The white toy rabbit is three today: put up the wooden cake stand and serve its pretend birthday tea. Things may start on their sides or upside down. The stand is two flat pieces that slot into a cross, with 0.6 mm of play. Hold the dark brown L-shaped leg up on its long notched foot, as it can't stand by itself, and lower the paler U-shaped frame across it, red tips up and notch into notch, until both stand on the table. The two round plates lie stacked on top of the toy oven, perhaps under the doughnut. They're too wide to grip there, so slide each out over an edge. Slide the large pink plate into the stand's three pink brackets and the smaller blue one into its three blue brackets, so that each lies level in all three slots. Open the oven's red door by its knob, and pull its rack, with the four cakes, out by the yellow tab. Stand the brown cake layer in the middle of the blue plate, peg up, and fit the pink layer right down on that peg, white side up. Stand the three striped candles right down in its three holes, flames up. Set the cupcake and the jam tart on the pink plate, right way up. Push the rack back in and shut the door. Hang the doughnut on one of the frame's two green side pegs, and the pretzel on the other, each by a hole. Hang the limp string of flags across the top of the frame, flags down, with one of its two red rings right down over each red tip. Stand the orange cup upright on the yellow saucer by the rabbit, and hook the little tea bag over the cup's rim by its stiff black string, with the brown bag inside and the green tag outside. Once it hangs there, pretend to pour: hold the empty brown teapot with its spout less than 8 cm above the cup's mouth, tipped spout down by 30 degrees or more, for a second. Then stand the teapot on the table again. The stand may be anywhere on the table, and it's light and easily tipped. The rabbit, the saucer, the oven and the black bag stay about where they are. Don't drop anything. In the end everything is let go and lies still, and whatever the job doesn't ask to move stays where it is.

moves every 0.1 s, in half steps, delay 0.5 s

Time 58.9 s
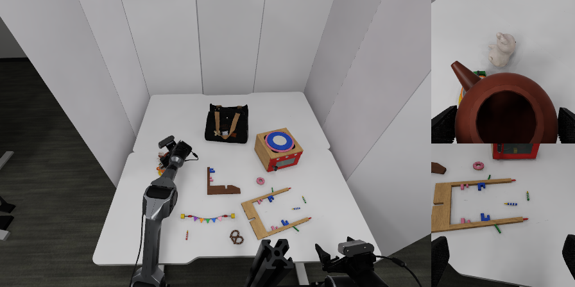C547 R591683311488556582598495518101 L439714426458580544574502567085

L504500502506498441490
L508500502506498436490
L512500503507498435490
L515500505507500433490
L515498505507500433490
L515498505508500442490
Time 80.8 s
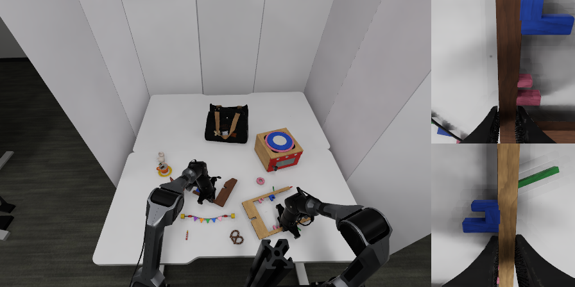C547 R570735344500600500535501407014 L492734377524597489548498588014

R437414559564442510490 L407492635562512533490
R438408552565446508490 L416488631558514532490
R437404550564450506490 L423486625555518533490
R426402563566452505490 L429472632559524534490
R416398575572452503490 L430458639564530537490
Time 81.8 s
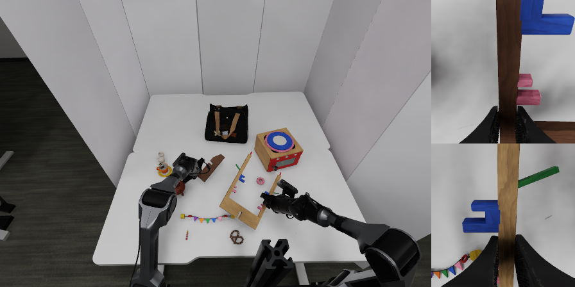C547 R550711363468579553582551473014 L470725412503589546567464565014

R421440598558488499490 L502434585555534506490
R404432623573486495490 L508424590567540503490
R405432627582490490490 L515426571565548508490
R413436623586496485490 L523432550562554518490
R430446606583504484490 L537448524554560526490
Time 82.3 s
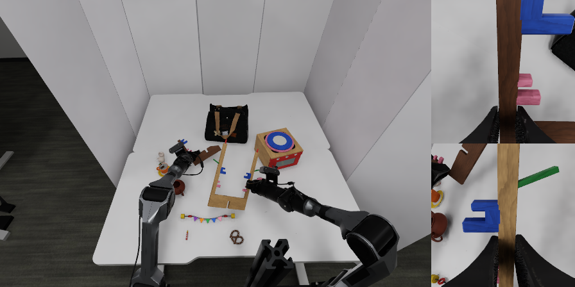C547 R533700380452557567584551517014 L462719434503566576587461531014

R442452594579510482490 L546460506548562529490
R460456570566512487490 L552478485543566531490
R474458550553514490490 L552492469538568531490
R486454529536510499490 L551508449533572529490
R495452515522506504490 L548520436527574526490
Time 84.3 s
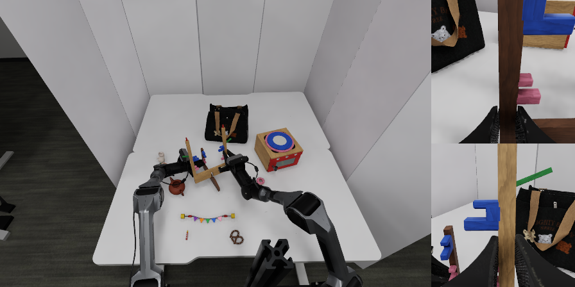C547 R508691416457497590590499543014 L481723425586527543544500410014

R499508497
R499506497
R498504499
hold
hold
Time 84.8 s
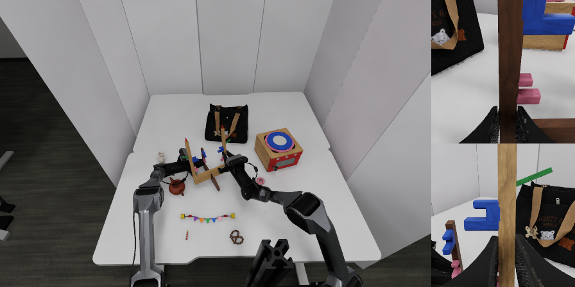C547 R508692415456499590590500544014 L481722425587526542544501410014

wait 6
R502504505507498503490 L500506504497500501490
R506508510514496509490 L501512507496500503490
R507508512519494511490 L500520509496502503490
R508504515523492513490 L503528508496502505490
R512500517524494514490 L503526504
R513498515524494514490 L502518501
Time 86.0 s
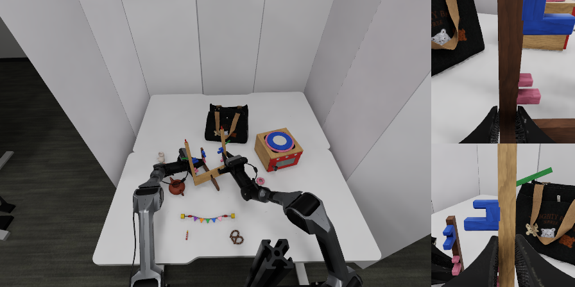C547 R507693415456500590590500544014 L480722425587526542544501410014

R508492511517496510490 L504512502
R506488505513498506490 L504510502
R505488504507498503490 L504508500
R505488503505498503490 L504508500
R505488503 L503508499
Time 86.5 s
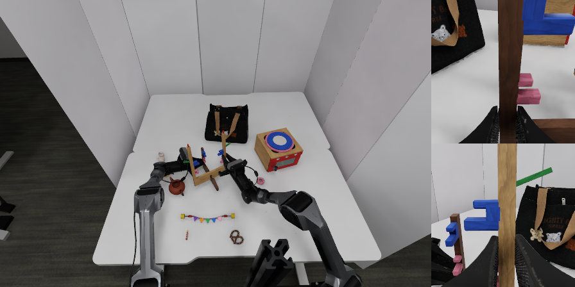C547 R507698416453490588588500548014 L480724427587528541542502409014

R507488503 L500508500
R505490503 L500506500
R504492502 L500504500
R502496501
hold
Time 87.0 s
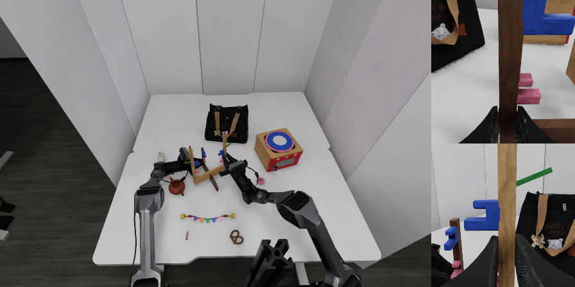C547 R508698417452483586587501549014 L480724427587529541542501409014

hold
hold
hold
hold
hold
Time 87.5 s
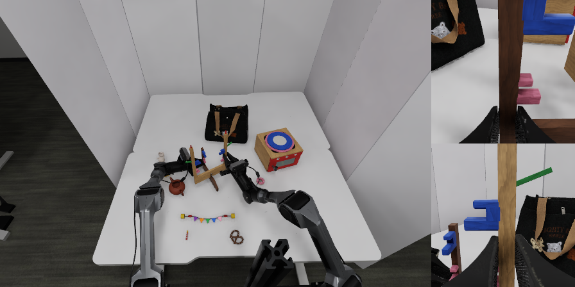C547 R509697417451481585587501550014 L480725427587529541542501409014

hold
R499504497503504499490
R500510496503508499490
R499518497503506499490
R501526498
R497528496
R497528496
R497534496
R499534497
R497526496
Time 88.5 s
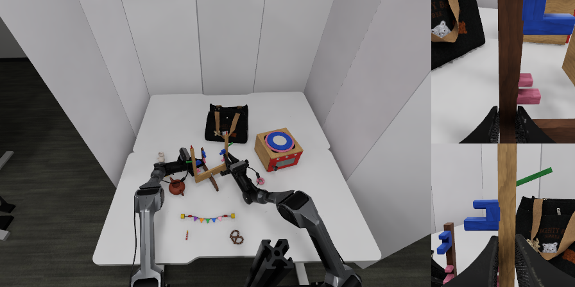C547 R510698418454480586588500547014 L480725427586529541543500410014

R496518498
R496512498
R496510498
R496510498
R496510498
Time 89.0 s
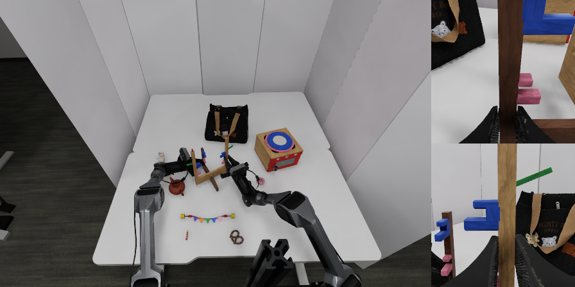C547 R510702418454479586588499547014 L480725427586529541543500410014

R496510498
R496510498
R496510498
R498508499
R497508496
R496508498
R496508498
R496506498
R498506499
R498506499
R498506499
R498506499
R498506499
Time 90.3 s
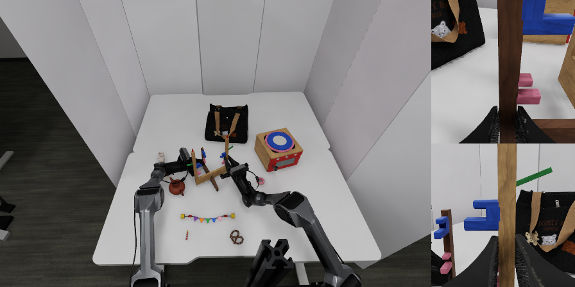C547 R510703418455479586589500547014 L480725427586529541543500410014

R498504499
R498504499
R498504499
R498504499
R498504499
R498504499
R496500498
R495494497498502499490
R494490499
R492486498
R493486497
R493486497
R495486497
R502480501
R504472500504500506490
R504472500506500507490
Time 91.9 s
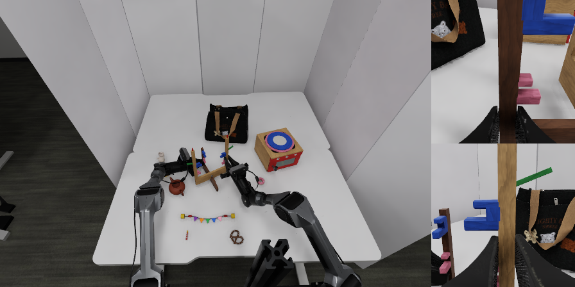C547 R510704418456480587589501545014 L480725427586529541543500410014

R504474500504500506490
R504474500504500506490
R504474500504500506490
R502478501505500504490
R502480501505502504490
R502484501
R502490501
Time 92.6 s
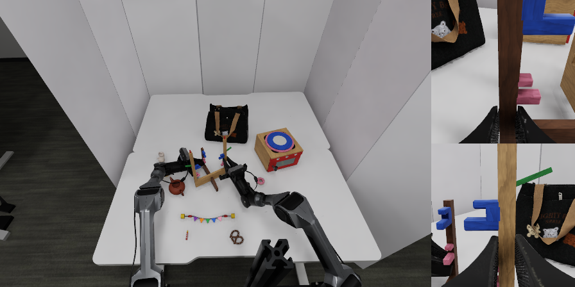C547 R508705417454484587589499546014 L480725427586529541543500410014

R501494503
hold
hold
hold
hold
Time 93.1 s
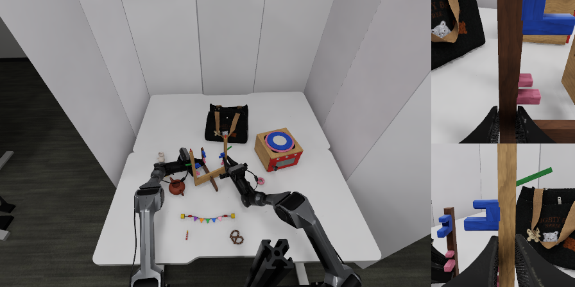C547 R509703417455482587589500546014 L480725427586529541543500410014

R504504502
R504504502
R504504502
R504500502
R503498499
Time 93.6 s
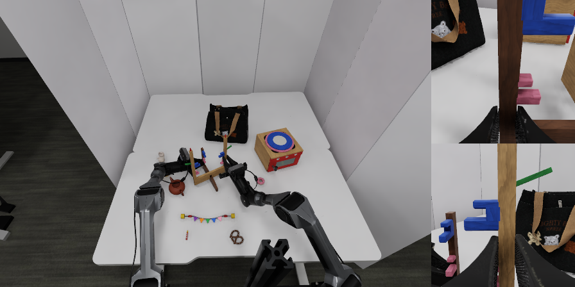C547 R508702417455480587589500546014 L480725427586529541543500410014

R503492499
R505490498
R504488497
R504488497
R504492497
R504496497498500499490
R501514498
R501528498
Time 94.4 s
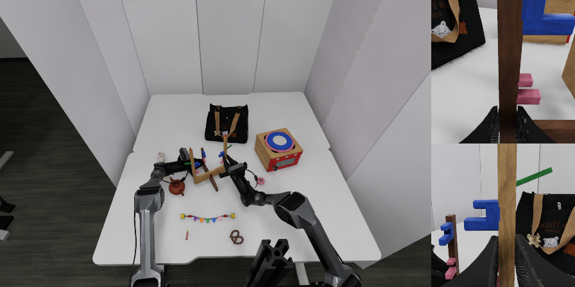C547 R508700417455480587589500546014 L480725427586529541543500410014

R501536498
R501542498
R501544498
R501540498
R500528500
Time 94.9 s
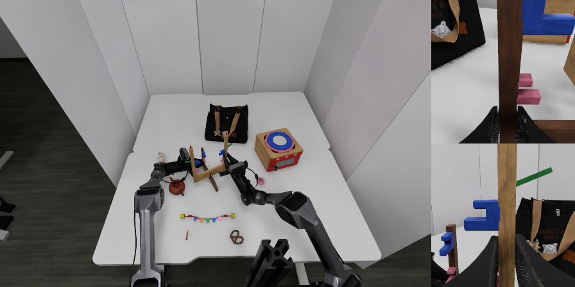C547 R509698417455478587589500546014 L480725427586529541543500410014

R500518500
R500510500
R500508500
R500508500
R500510500
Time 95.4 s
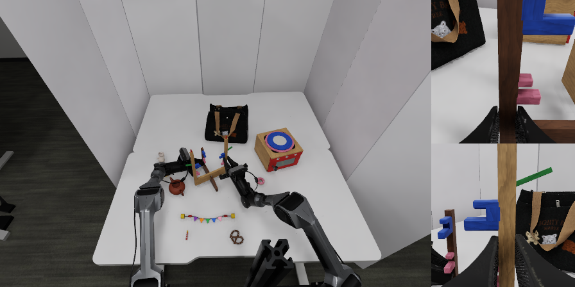C547 R509704417455480587589500545014 L480725427586529541543500410014

R500508500
R500506500
R500504500
hold
hold
R500508500
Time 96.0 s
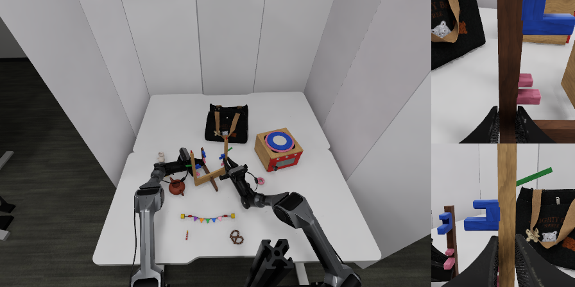C547 R509705417456480587589500545014 L480725427586529541543500410014

R499512502496502498490
R498512504
R499510506
R497510505
R496512505
R497514501
R498516499500502500490
R498522499
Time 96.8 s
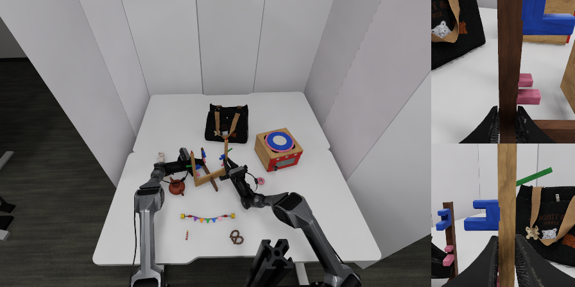C547 R509706417456480587589501545014 L480725427586529541543500410014

R498522499
R498512499
hold
hold
hold
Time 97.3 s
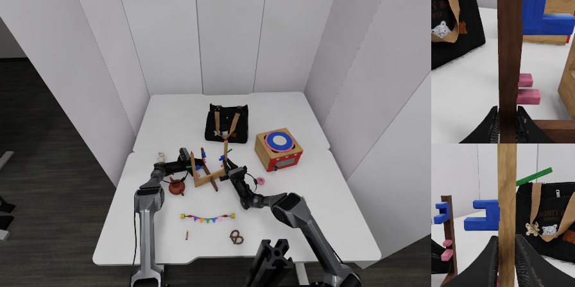C547 R509709417456481588589501545014 L480725427586529541543500410014

hold
R500502500501500498514 L500500500500500500514
R500502500501500498514 L500500500500500500514
R500502500501500498510 L500500500500500500510
hold
R509504482 L486490493
R513502468491500496500 L469482485
